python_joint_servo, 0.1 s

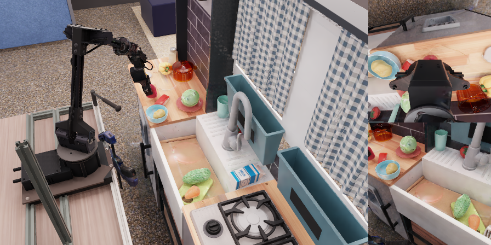R joints 51 26 11 -17 48 -107, 259 263 50, 22 -7 -97, 21 98 -2, 32. Camera 55 -650 742, 25 69 -68, 94 -34 0
arm.servo_j([0.884, 0.451, 0.199, -0.290, 0.843, -1.860])
arm.gripper.move(0.032)

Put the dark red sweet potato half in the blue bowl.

arm.servo_j([0.879, 0.420, 0.201, -0.273, 0.844, -1.878])
arm.gripper.move(0.021)
